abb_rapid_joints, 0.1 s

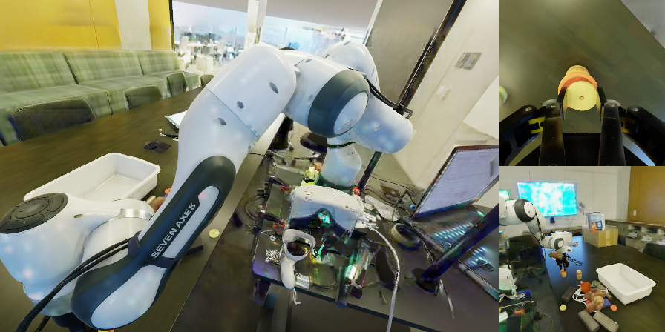R joints 56 57 -8 -81 12 140 5, 459 551 73, -2 4 -100, -61 79 4, 38. Camera 183 647 634, 16 -83 -53, -95 -28 15
MoveAbsJ [55.9,57.4,-7.8,-81.4,12.4,139.7,4.9], vmax, fine, tool0;
g_MoveTo 37.8;

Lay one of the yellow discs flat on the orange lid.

MoveAbsJ [57.2,57.6,-9.3,-80.8,11.2,138.4,6.8], vmax, fine, tool0;
g_MoveTo 0.0;
